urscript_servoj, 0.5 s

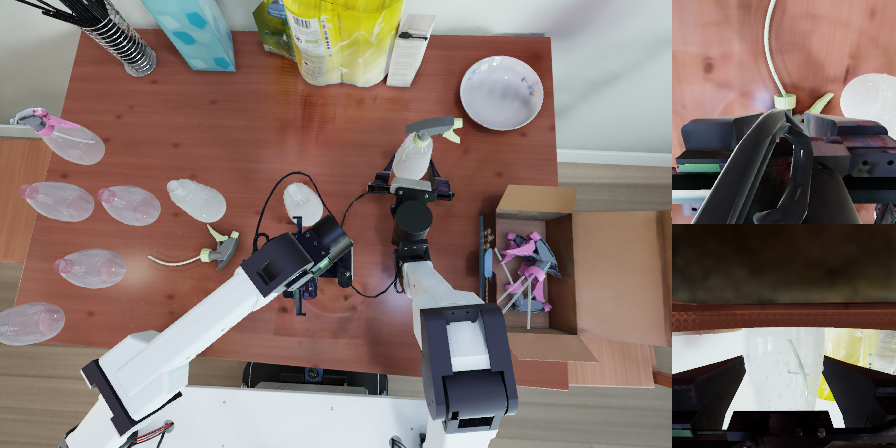R joints 7 135 65 57 13 2, 576 -254 48, 97 -8 -22, 9 100 1, 72. L joints -50 148 146 -89 -8 39, 344 -41 74, 9 10 -99, 99 6 9, 42. Camera 310 -146 713, 18 7 -98, 6 -100 -6
servoj([0.1141, 2.3527, 1.1422, 0.9900, 0.2296, 0.0337]) # right
rq_move(45) # right
servoj([-0.8660, 2.5761, 2.5557, -1.5455, -0.1331, 0.6790]) # left
rq_move(133) # left

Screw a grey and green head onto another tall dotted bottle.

servoj([0.1109, 2.3569, 1.1376, 0.9905, 0.2243, 0.0289]) # right
rq_move(1) # right
rq_move(132) # left
